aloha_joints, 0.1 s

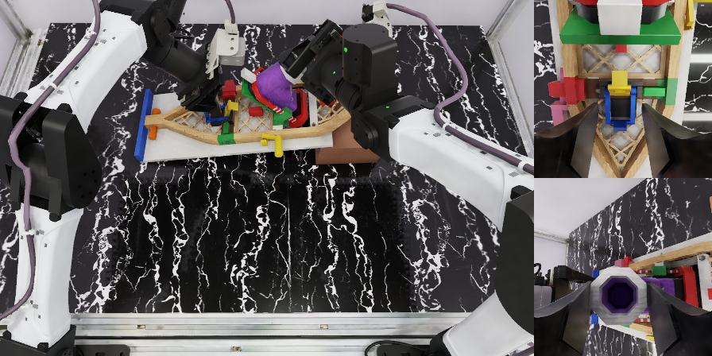R joints 23 101 68 13 1 50, 475 -72 198, 87 35 -34, 0 -70 -71, 53. L joints -17 140 132 -67 42 67, 473 76 102, 0 -70 -72, -100 -1 0, 44. Camera -10 -11 724, 45 -1 -89, 0 -100 1
[-0.293, 2.440, 2.300, -1.163, 0.738, 1.167, 0.51, 0.404, 1.760, 1.190, 0.224, 0.015, 0.874, 0.62]

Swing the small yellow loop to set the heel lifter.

[-0.278, 2.432, 2.307, -1.203, 0.756, 1.219, 0.51, 0.404, 1.760, 1.190, 0.224, 0.015, 0.874, 0.47]
